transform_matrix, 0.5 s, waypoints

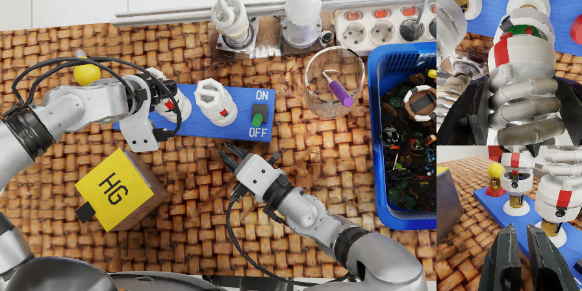R 249 -72 96, 60 78 -18, 79 -61 -1, 10. L 351 45 127, 35 -12 -93, -7 98 -16, 52. Camera 145 -202 853, 15 19 -97, 4 -98 -18
right matrix: 0.116 0.792 0.599 0.249 0.138 -0.610 0.780 -0.072 0.984 -0.008 -0.180 0.096; gripper: 0.010
left matrix: -0.934 -0.069 0.351 0.351 -0.120 0.985 -0.124 0.045 -0.337 -0.158 -0.928 0.127; gripper: 0.052

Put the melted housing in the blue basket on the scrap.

right matrix: 0.126 0.793 0.596 0.249 0.151 -0.609 0.778 -0.072 0.980 -0.008 -0.197 0.096; gripper: 0.008
left matrix: -0.934 -0.065 0.352 0.351 -0.114 0.986 -0.122 0.046 -0.339 -0.155 -0.928 0.119; gripper: 0.040
